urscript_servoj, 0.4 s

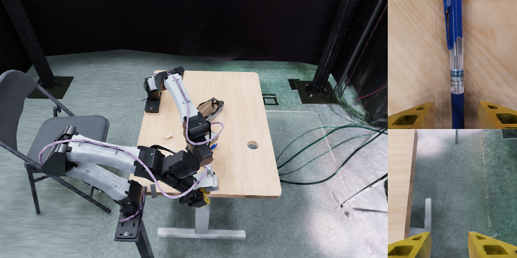R joints -1 50 32 -29 0 0, 266 -312 140, 69 0 -72, -1 -100 -1, 29. L joints -63 144 123 -79 -18 -117, 250 -61 24, 19 28 -94, 81 -59 -1, 34. Camera 241 -775 953, -2 68 -73, 100 4 0
servoj([-0.0120, 0.8663, 0.5652, -0.5066, -0.0040, 0.0065]) # right
rq_move(176) # right
servoj([-1.0922, 2.5126, 2.1527, -1.3817, -0.3061, -2.0498]) # left
rq_move(163) # left

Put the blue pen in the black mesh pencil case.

servoj([-0.0128, 0.8671, 0.5674, -0.5066, -0.0065, 0.0020]) # right
rq_move(175) # right
servoj([-1.0906, 2.5235, 2.1185, -1.3346, -0.3059, -2.0405]) # left
rq_move(164) # left
